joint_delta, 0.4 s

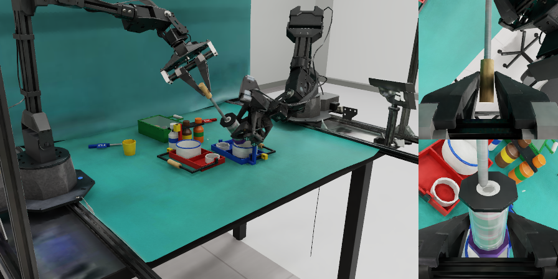R joints 34 35 -3 -52 88 88, -101 -38 99, 82 20 -54, 51 -67 54, 38. L joints 4 2 10 -38 72 -35, -93 71 230, -58 -18 -80, -49 -70 52, 14. Camera -876 703 463, 72 -60 -35, -64 -77 0

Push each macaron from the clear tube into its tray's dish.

R500499502497499502490 L498521490497483510486
